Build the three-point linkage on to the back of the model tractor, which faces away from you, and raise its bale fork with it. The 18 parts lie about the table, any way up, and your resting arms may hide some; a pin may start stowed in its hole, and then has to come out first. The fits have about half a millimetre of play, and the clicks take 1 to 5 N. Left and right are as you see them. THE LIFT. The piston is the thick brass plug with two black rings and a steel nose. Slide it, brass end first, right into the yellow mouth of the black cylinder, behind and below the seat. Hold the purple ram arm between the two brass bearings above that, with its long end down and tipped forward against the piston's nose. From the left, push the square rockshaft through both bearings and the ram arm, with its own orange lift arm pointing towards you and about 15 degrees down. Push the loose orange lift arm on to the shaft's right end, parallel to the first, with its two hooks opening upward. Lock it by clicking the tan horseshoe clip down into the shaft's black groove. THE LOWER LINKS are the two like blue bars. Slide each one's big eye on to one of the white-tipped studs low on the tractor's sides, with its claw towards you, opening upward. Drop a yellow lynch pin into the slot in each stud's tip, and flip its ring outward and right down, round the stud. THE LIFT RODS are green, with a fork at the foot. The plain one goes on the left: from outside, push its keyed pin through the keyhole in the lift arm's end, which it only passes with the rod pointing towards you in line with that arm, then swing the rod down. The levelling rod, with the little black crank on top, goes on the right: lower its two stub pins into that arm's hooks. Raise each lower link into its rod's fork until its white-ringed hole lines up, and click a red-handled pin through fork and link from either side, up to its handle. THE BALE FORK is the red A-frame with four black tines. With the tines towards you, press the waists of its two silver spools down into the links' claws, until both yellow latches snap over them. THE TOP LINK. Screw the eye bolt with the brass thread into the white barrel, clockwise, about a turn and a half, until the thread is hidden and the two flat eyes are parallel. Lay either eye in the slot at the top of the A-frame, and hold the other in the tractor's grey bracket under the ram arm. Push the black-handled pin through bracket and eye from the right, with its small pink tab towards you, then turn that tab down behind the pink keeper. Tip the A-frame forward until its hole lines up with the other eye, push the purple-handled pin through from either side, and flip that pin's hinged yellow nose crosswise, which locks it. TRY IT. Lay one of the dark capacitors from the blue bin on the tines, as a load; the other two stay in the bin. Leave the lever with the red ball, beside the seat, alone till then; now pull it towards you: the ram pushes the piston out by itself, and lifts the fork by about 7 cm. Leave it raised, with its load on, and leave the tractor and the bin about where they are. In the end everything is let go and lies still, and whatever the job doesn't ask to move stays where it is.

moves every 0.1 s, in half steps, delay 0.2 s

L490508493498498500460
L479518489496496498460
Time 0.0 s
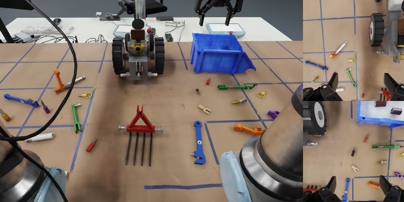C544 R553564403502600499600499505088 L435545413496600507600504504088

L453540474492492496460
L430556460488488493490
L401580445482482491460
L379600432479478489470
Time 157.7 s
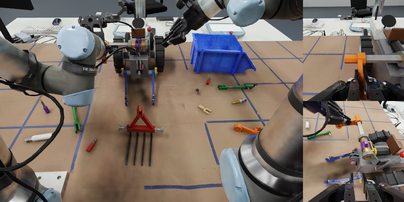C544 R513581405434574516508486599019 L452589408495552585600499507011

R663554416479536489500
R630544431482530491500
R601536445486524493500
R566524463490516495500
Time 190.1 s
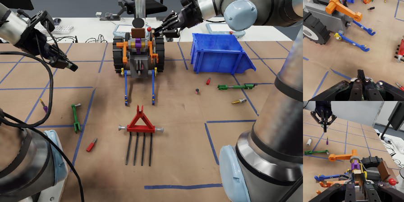C544 R501574415413549510496474596015 L432591377556579524544496410000

R496506502
R498506502
R498508502
R498510502
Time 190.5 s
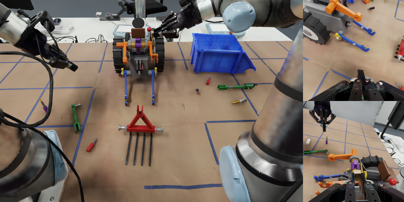C544 R501575415414549510496474596015 L432591377556579524544496410000

R498510502
R500512502
R500514502
R500516504
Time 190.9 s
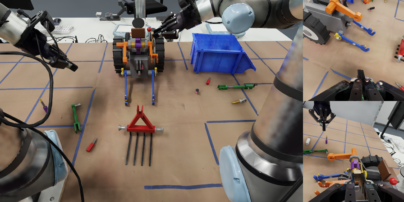C544 R500576415414549510496473596015 L432591377556579524544496410000

R500518504
R500518504
R502518504
R502518504
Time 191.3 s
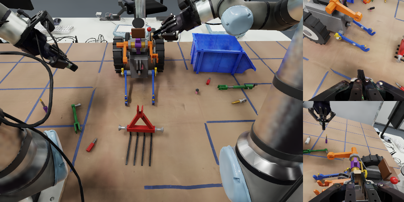C544 R500577416414549510496473596015 L432591377556579524544496410000

R500500500
R500500500
R502498498
R502496498
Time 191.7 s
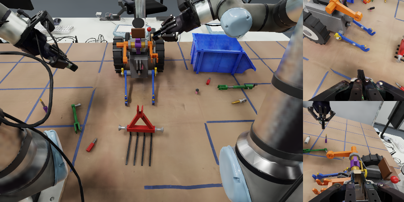C544 R500578416413549510496473596015 L432591377556579524544496410000

R504496498
R504496498
R502494498
R502494500
R502494500
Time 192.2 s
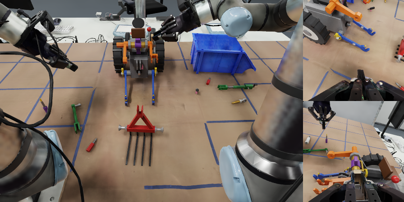C544 R500578416414549510496474596015 L432591377556579524544496410000

R502496500
R502496500
R502496502
R502496502
R502496504
R502500504
R502502506
R500506506
R500510506
R500514506
R500514506
R500514506
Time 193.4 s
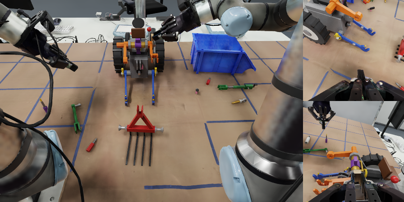C544 R500578416414549510496474596015 L432591377556579524544496410000

R500500500
R500500500
R500498498
hold
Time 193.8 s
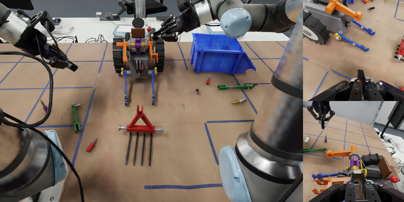C544 R500578417413549510496473596015 L432591377556579524544496410000

hold
hold
hold
hold
